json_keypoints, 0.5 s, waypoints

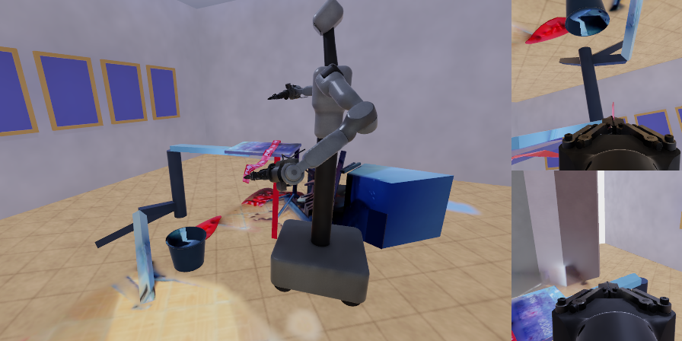R 464 -397 295, 61 77 -19, 78 -62 -1, 0. L 360 496 -62, 86 -42 -30, 48 86 18, 2. Camera -22 1561 311, 28 -92 -29, -96 -29 -2
{"right": {"points": [391.4, -489.1, 318.3, 456.7, -390.5, 295.4, 472.3, -402.9, 295.3]}, "left": {"points": [256.6, 546.2, -25.3, 364.8, 505.8, -59.6, 354.2, 486.8, -63.6]}}

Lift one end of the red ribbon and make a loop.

{"right": {"points": [410.5, -483.2, 318.3, 472.5, -381.8, 299.3, 488.6, -393.6, 299.3]}, "left": {"points": [292.5, 558.6, 114.5, 396.8, 502.5, 92.6, 385.5, 488.3, 84.2]}}
